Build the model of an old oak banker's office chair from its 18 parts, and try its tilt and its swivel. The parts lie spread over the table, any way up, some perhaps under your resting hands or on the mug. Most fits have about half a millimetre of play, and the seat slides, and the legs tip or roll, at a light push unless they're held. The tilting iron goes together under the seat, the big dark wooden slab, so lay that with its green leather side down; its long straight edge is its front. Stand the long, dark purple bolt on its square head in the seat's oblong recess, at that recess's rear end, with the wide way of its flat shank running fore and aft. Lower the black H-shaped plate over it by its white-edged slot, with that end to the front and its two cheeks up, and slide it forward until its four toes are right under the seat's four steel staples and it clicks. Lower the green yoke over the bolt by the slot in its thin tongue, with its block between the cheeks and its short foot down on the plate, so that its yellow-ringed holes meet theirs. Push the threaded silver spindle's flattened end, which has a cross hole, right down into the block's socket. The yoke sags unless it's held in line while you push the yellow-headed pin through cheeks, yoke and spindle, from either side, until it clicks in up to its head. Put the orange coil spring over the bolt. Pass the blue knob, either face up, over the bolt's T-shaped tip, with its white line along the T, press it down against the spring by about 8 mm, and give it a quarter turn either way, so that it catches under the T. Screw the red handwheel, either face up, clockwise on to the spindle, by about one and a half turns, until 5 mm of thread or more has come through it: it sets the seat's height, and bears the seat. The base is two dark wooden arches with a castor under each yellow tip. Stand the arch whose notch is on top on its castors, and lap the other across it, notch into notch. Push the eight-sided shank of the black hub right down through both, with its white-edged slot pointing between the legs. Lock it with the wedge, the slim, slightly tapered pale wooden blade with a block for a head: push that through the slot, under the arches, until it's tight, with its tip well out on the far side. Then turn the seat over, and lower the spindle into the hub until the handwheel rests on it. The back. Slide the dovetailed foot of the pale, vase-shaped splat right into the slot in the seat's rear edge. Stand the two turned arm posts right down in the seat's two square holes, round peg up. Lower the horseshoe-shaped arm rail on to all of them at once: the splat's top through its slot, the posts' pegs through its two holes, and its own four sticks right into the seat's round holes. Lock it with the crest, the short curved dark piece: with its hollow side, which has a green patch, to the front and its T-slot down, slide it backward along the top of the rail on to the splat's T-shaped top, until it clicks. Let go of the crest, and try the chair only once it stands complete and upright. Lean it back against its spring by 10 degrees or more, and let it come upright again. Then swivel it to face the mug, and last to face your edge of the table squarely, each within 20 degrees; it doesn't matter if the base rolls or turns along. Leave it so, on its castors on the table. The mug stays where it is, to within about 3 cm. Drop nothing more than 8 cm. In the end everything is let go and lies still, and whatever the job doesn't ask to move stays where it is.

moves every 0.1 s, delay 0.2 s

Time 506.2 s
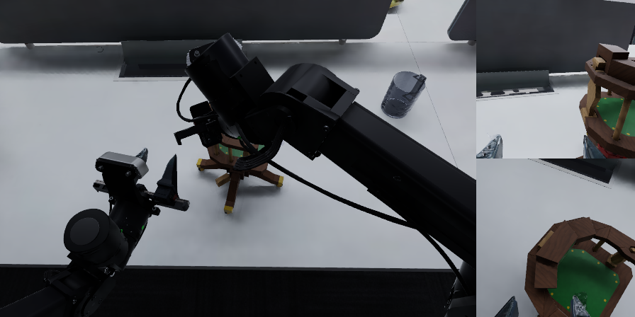C557 R491601339474572565592499538037 L462620336529501596595492471054

R551536509487498492500 L528490517458504513500
R547548508485497493500 L525509513459503513500
R544552507485497495500 L522514508464502511500
R537548505488497498500 L518518506472501509500
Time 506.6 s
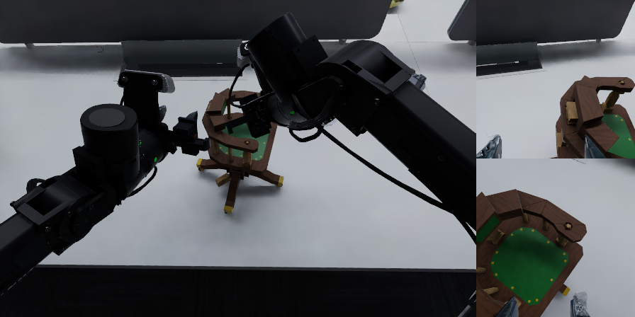C557 R511608344482581556593496536037 L474605346531540586595489471054

R531544503491497501500 L515516506478500507500
R524535501494497502500 L513514505484500504500
R519529500497497502500 L511511504489500503500
R513520499499498502500 L506506501494500502500
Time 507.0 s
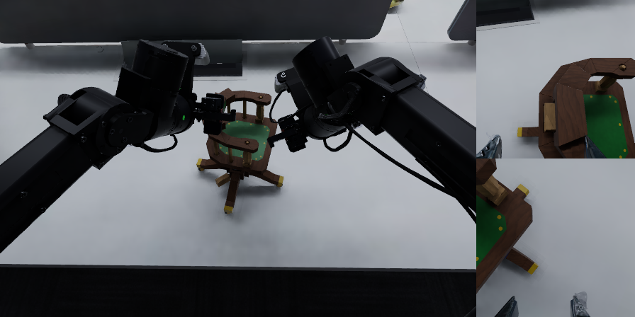C557 R526628346486590542593498537037 L481610350526568568596489474054

R509514499 L502502498
R504505500 L499499498
L499499498
R498498499 L499499498
